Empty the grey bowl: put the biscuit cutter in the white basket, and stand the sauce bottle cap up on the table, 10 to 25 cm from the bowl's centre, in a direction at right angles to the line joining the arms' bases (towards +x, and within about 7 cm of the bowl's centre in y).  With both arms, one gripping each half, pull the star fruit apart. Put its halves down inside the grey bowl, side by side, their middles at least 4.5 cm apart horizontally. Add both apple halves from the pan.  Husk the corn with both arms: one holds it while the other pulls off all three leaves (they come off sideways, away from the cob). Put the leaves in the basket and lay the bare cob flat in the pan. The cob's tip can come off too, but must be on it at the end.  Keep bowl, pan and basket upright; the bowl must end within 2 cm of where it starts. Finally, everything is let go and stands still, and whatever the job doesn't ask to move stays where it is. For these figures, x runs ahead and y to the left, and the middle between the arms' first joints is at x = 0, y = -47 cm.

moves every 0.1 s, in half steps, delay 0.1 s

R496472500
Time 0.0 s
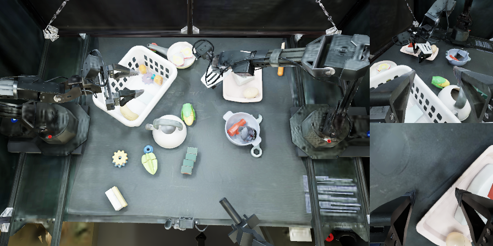C571 R530726377503597525575481564062 L469676342595518525528484405061

R491446501
R487418494502506508467
R484400486504512518467
R498416462506516525480
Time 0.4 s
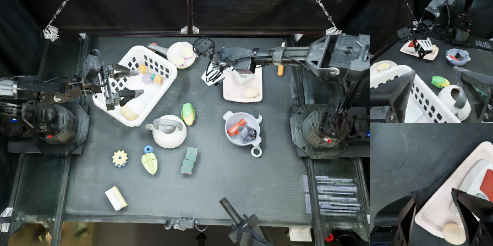C571 R532719376505597524576481562041 L469676342595518525528484405061

R511440442506518529500
R522464433504516526500
R528474431503516524500
R534480430501516525500
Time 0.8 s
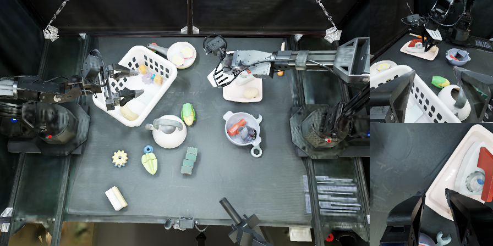C571 R535710367494596526585491552030 L469676342595518525528484405061

R535480427501516525500
R522486449502510518500
R522488449502510515500
R530488442503514520500
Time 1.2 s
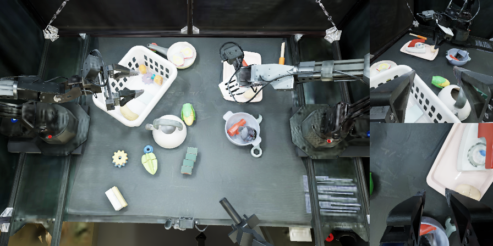C571 R541708357486595528591501543030 L469676342595518525528484405061

R536486429500514523500
R523490450501506516500
R523492450499506514500
R529492444500512519500
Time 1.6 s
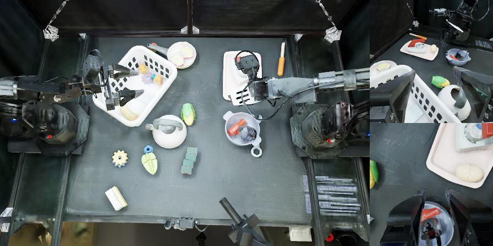C571 R547706347478593530593511534030 L469676342595518525528484405061

R536490429499514522500
R523492450499506514500
R526494451498506513500
R532494445499512517500
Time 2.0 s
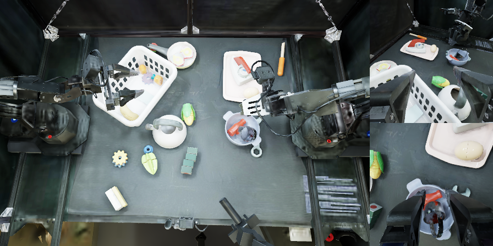C571 R552704338470590531594522526030 L469676342595518525528484405061

R539492429498514520500
R528496450500506512500
R528496454500504512500
R529496456499510514500
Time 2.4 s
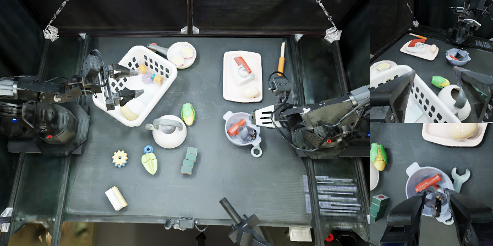C571 R557702328463587532593532518030 L469676342595518525528484405061

R530496449499506514500
R525496457502504511500
R518498472501504506500
R514500477503502505500
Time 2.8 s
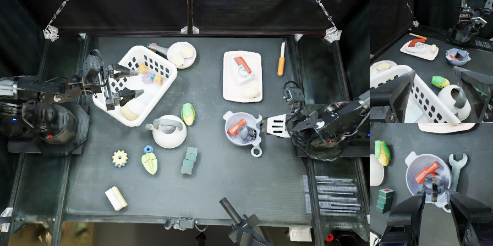C571 R562701321457584533590542511030 L469676342595518525528484405061

R510498482503502505500
R510500482503502505500
R509500485
R508500486502500503500
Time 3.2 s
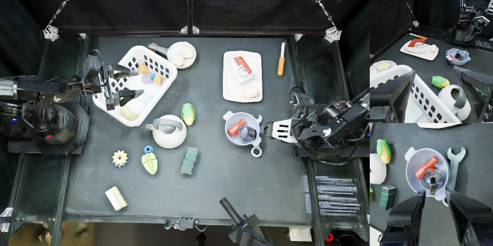C571 R564701317455583533589545508030 L469676342595518525528484405061

R509500488502502503500
R509500488
R505502490504500502500
R501500494
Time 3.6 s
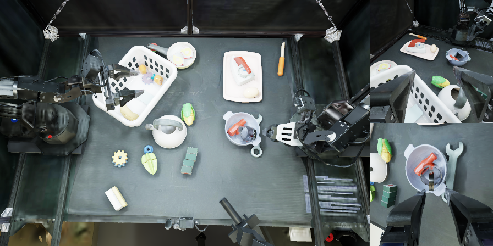C571 R566700314453582534588548505030 L469676342595518525528484405061

hold
hold
hold
R498504501
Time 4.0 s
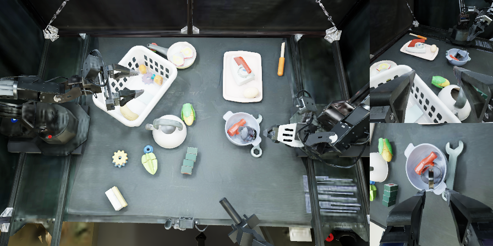C571 R566700314452581534587549505030 L469676342595518525528484405061

hold
hold
hold
hold
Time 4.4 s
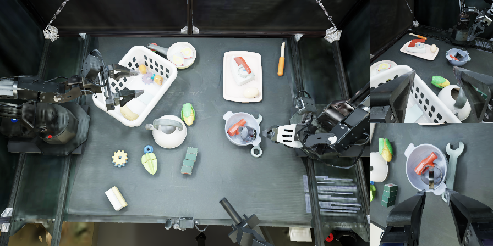C571 R566700314453581535587548506030 L469676342595518525528484405061

hold
R485518502500502500500
R469534503500504500500
R462544511
R468542517498506501500
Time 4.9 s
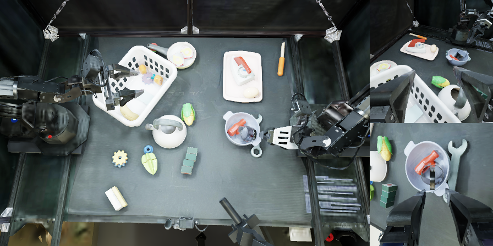C571 R563704313453581535587548507030 L469676342595518525528484405061

R477530516
R483524515
R485520514
R488520515
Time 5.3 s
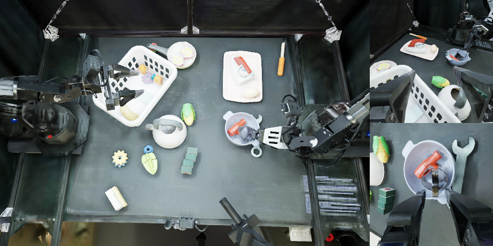C571 R559709315453581535587549505030 L469676342595518525528484405061

R492516514
R493514511
R493512511
R492512514
